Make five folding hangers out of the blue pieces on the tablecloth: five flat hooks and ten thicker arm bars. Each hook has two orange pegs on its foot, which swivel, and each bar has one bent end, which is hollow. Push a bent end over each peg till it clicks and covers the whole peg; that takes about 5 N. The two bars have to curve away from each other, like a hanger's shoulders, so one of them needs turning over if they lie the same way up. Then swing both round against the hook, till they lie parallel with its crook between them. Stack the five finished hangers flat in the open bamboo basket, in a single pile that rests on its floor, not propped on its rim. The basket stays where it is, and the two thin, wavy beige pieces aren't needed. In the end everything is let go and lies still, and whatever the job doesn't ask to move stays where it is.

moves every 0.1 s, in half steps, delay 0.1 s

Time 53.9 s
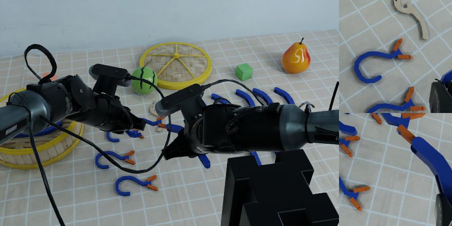C545 R512633363489580560589481541011 L479635377533581549590489458006

R500498500 L513500492
R500500498 L513498492
R494500501 L511500492
R489500505 L507500495
R479496503501498504490 L512500490498504498494
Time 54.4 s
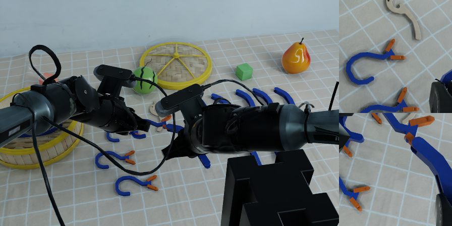C545 R511633363489580560589481541011 L482635376534581549589489457006

R471492502501496506490 L520500485496506497494
R464490499503492510490 L530502476494510497494
R454486497504488513490 L541502469493512495494
R448484497504488515490 L545502466491514495494
R446482496504486515490 L544504464490514497495
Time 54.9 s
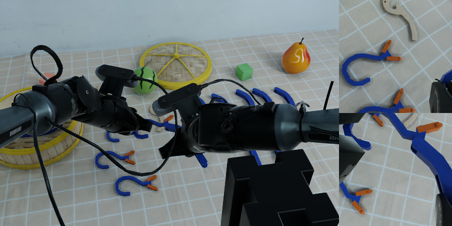C545 R511633363490580560590482540011 L483635376535580549589488456006

R446482496506484515490 L543502468492512497495
R446482496506484515490 L543502468492512497495
R446482494504484515490 L541502468492512497495
R448482495504484513490 L543502468492514497495
R466488497503488508490 L523502479494510497495
